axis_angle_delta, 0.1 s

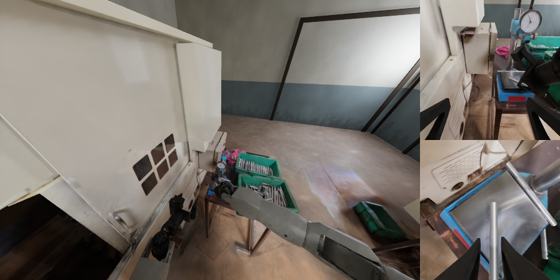R 644 -5 79, 61 14 -78, 50 -83 24, 25. L 496 170 218, 93 -33 -17, -33 -94 0, 90. Base. Head 0 33. Camera 153 60 808, 83 0 -55, 0 -100 0

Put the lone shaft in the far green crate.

right position: 0.6 0.4 0.3; rotation: 0.83 -0.18 0.52 0.6; gripper: 2.0
left rotation: 0.49 0.82 0.31 0.1; gripper: 8.9
base: 0.0 0.0 0.0
